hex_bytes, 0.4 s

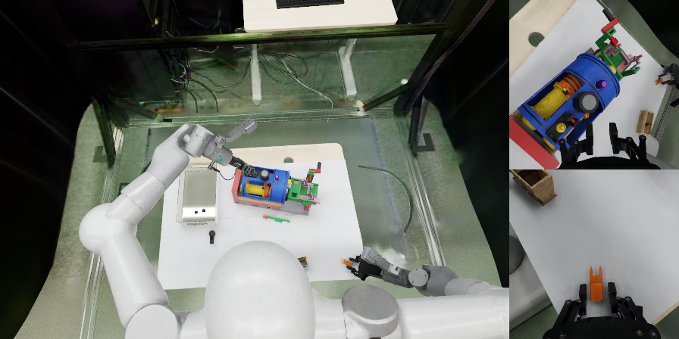R 346 1210 180, -63 71 33, 46 0 89, 26. L -22 969 459, 63 78 -1, 55 -45 -70, 21. Camera 1229, -2 90 43, 100 2 0

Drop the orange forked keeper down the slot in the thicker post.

7FD8038238008008009E7800800800800800800B86
